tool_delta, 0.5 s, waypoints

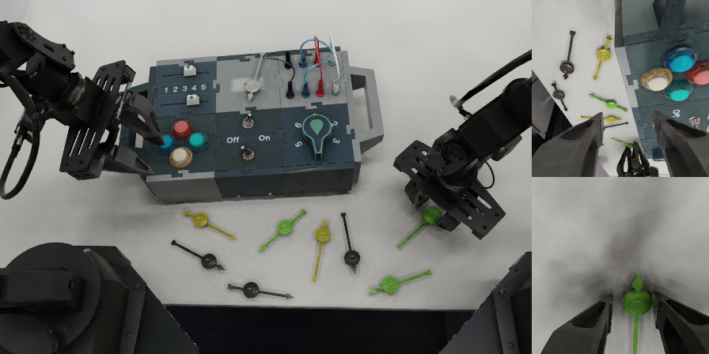R 186 693 269, -1 100 1, 66 1 -75, 29. L -198 555 309, 40 91 -7, 18 0 98, 41. Camera 706, -8 90 44, 100 8 0

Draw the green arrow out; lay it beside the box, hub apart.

R499503500499500499487 L500500500500500500499
